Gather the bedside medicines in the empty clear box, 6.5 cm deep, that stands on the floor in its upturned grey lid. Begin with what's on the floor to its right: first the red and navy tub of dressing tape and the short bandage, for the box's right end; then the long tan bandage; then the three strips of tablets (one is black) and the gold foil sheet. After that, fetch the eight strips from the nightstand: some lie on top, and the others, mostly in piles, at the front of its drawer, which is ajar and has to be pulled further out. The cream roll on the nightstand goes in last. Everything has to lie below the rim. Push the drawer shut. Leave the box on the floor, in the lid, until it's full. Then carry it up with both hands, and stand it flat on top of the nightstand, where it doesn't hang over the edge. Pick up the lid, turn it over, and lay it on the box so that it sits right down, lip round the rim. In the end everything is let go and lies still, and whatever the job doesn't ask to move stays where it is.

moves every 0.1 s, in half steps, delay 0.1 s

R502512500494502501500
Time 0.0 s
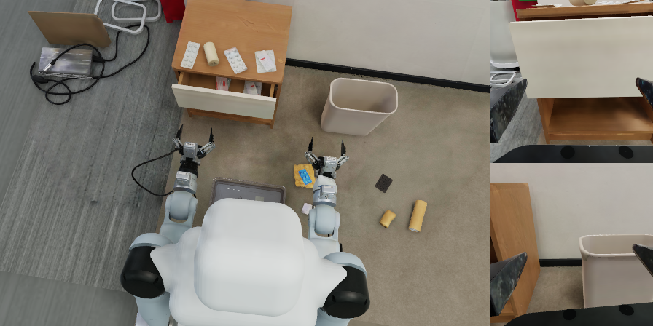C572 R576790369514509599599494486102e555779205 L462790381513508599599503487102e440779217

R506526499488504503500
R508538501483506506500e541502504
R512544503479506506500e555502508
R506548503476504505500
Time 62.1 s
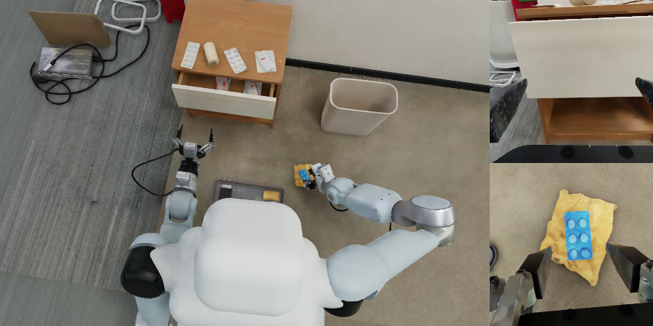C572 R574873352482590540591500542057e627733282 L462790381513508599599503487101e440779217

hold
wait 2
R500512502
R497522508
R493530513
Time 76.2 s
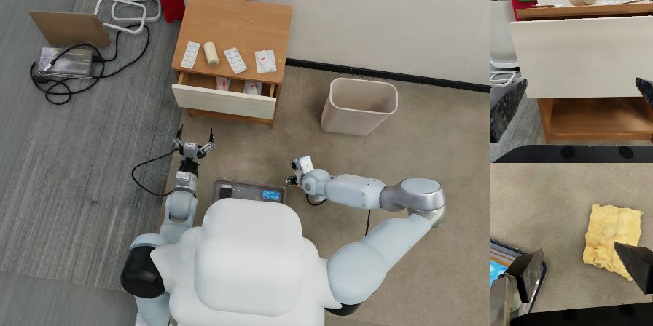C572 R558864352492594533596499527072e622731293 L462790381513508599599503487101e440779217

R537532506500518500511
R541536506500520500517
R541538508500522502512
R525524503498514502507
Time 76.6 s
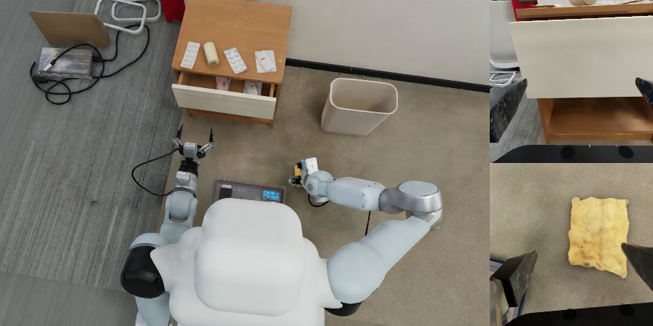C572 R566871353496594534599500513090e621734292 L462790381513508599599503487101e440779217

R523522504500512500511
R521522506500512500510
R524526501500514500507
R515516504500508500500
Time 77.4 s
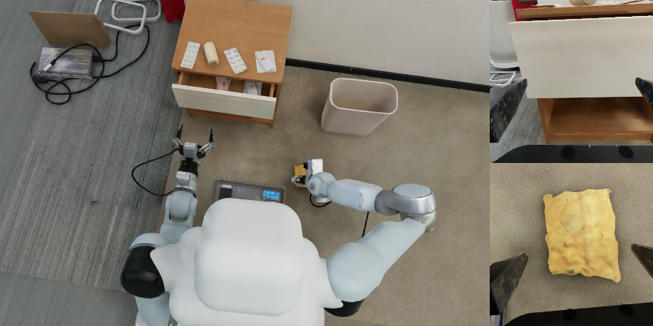C572 R571878355499594534600500504100e619738292 L462790381513508599599503487101e440779217

R503516506
R503516506
R500512504
R500506504
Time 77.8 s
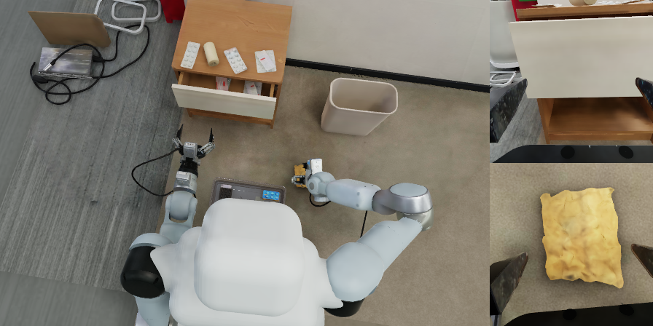C572 R571880355499594534600500504100e618740292 L462790381513508599599503487101e440779217

hold
hold
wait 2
R502522504500498500500
R505546509500494500500
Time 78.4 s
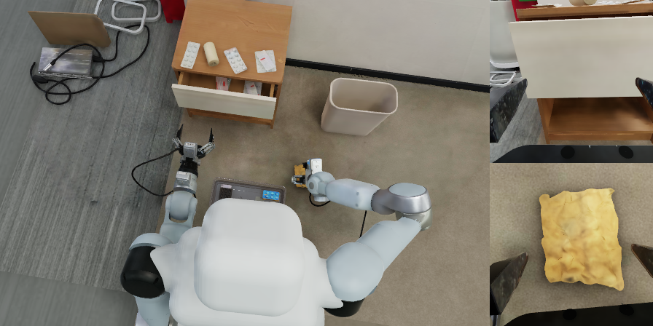C572 R571882356498594534600500505100e617741293 L462790381513508599599503487101e440779217

R507538507
R510520503
R506508503
R502508502
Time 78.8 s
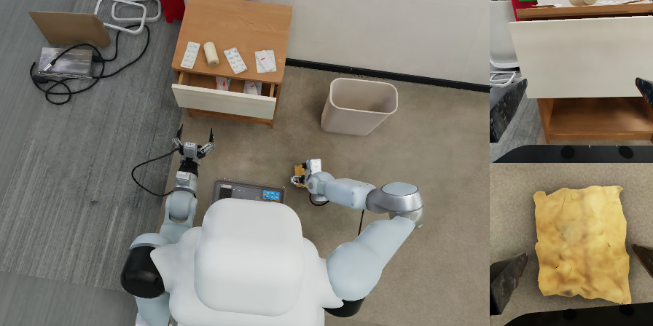C572 R571887358498594534600500507100e614744294 L462790381513508599599503487101e440779217

R502510500
R500510500
R500508502
R502508502
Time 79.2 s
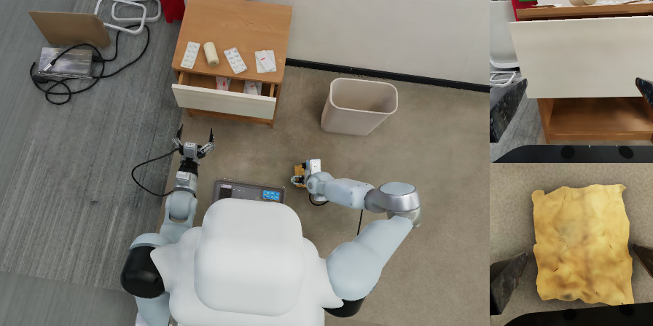C572 R571888358498594534600500507100e613745294 L462790381513508599599503487101e440779217

R502508502500500500493
R502506498500500500492
R501502494498500500484
R500492486498498500487
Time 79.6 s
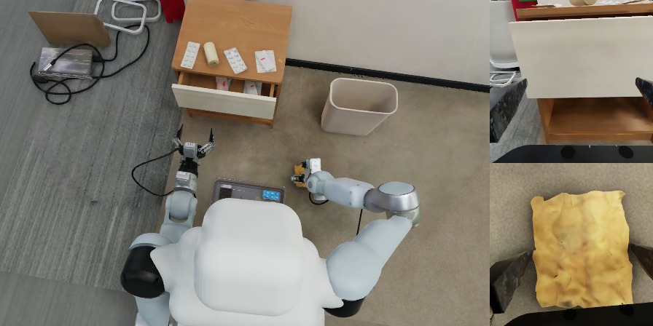C572 R572888359498594535600500506094e613745294 L462790381513508599599503487101e440779217

R498492484498498500478
R497496488498498500483
R498472498500500500486
R500446498500500500486
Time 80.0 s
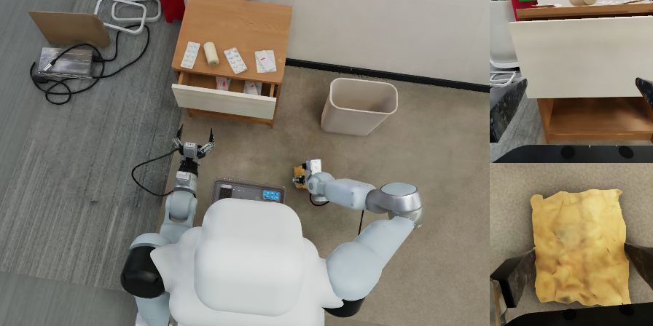C572 R572886357498594534600500507086e615742294 L462790381513508599599503487101e440779217

R475426491500488500486
R448418486500476500490
R429416478500470500490
R429416476502470498490
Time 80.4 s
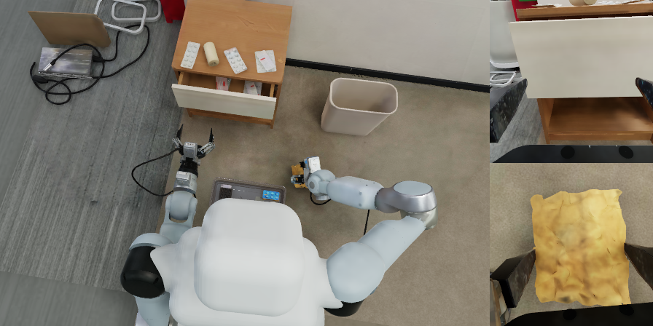C572 R564871354494594533598499520086e620734293 L462790381513508599599503487101e440779217

R429414474502468500490
R428412472500468500490
R431412473500470498490
R427414476502468500490
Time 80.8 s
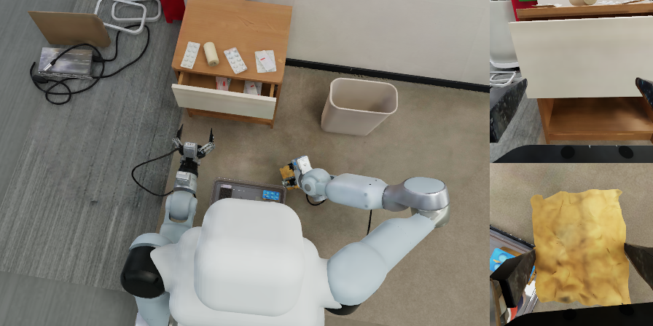C572 R551855349488594532592498540086e623727294 L462790381513508599599503487101e440779217

R456446485502480500490
R487484495
R502504500
R502506500
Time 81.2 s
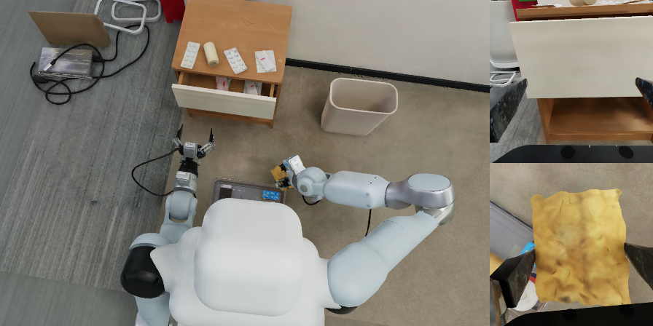C572 R545848348486594531588497548086e623723295 L462790381513508599599503487101e440779217

R500500500
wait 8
R489506495500494500490 L500494500490500501500
R479510490500486500490 L500490500482500502500
R466514486500478500490 L500468502476500503500e448504524
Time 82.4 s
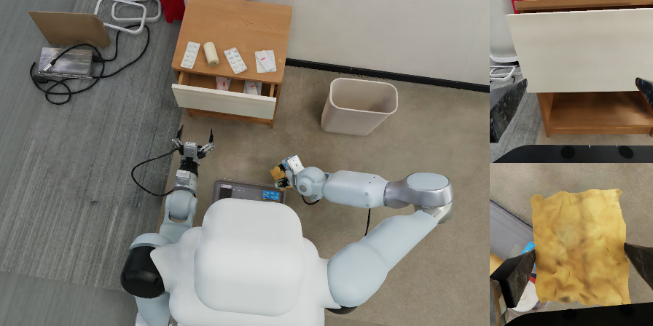C572 R543849347484594531585498552086e622724297 L462791381513516598599503487101e438780219

R462518482502474498490 L500464502468500504500e435510545
R456520481502470498490 L506452503466504506500
R455522477500470498490e466492542 L509452505466502504500
R458522481500470498490e463490546 L504442516468500504500
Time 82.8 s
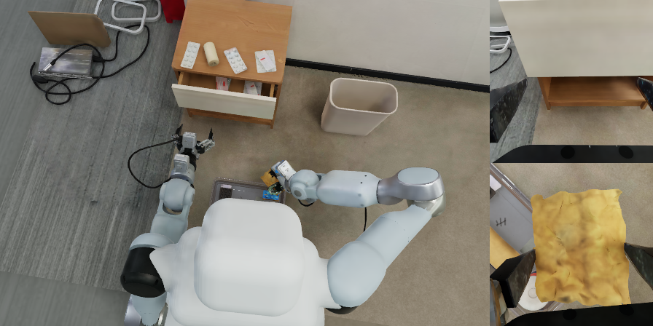C572 R533853342479594527573497568086e617724302 L461787381512540591599499488101e424779232

R456518485502468498490 L512450517461504512500e216374769
R462518484502474498490 L517450524453506515491e271340799
R466518484500476498490 L510444535450504518491e334326804
R472516487500480500490e469494530 L496442539450502522493e388326776
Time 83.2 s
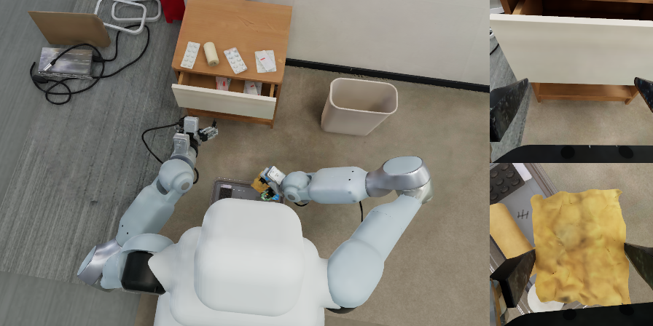C572 R524856339474594523558495581086e610724309 L468779385517554583599494484094e396768264

R468516487502476500490e462492534 L485440546452498523500e433330747
R462518486502472498490 L484434552458498523500e469338715
R456520481502470498490 L493432561464498518500e498354681
R456520481502470498490 L503434566471498513500e520374647
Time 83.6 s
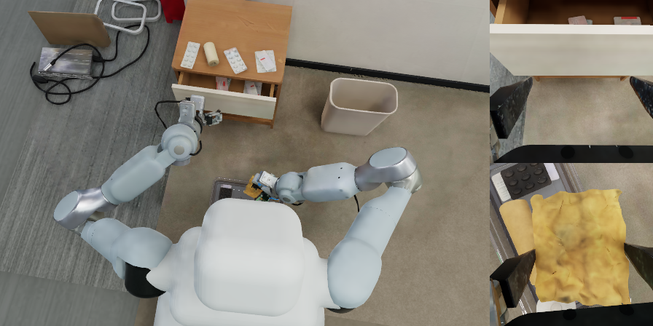C572 R516859336471594519542494591086e602723315 L470772391512576564599498484093e388747298

R458522481500470498490 L513448567485490508491
R456522481500470500490 L526468557492484505491
R460528484502472500490 L538484548496480500494e540428574
R464534484502472498490e446512524 L532486549498478502500
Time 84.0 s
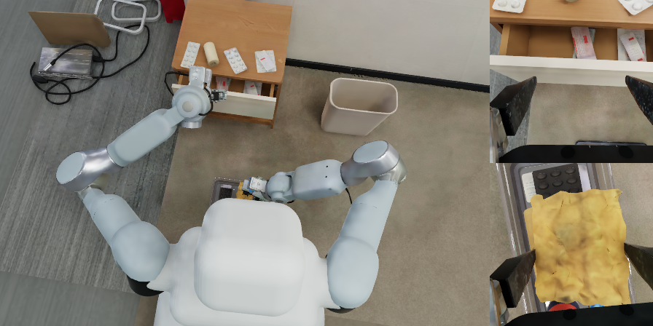C572 R507863332467594514521493597086e593726320 L475765402504581558600499494085e396731319

R481548488500484498490e459526511 L535494546498480502500
R494556497 L537496546498482500500
R506548497 L535498546496480500492e556438550
R502534496 L535498546496480502492e560436550
